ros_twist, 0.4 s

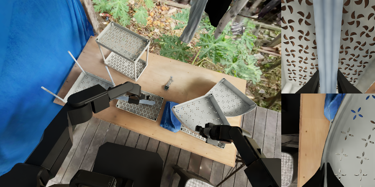R 337 -391 134, 2 35 -94, 100 -6 -1, 3. L 482 23 42, 0 9 -100, -100 -5 -1, 26. Camera 191 -90 1026, 33 8 -94, 21 -98 -1

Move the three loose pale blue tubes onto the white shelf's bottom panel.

right_twist: {linear: {x: -0.002, y: 0.001, z: -0.001}, angular: {x: 0.00, y: 0.00, z: 0.00}}
right_gripper: {position: 0.002}
left_twist: {linear: {x: 0.000, y: -0.001, z: -0.017}, angular: {x: 0.00, y: 0.00, z: 0.00}}
left_gripper: {position: 0.020}
